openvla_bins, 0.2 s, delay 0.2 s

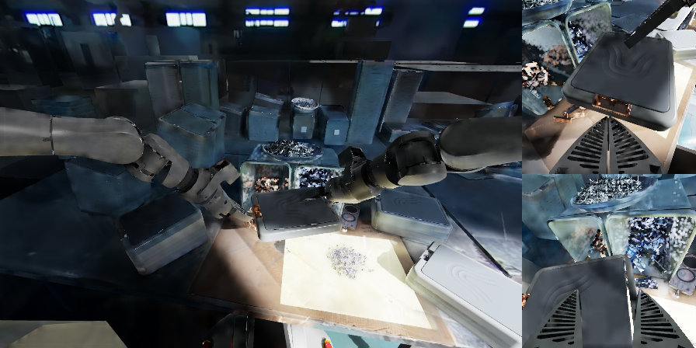R 181 84 678, -29 34 89, 96 13 26, 93. L -39 135 656, 56 51 66, 49 44 -75, 0. Base. Camera 636, 0 -87 -50

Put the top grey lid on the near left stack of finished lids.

128 128 128 128 128 128 196 128 128 128 128 128 128 0 127 132 132
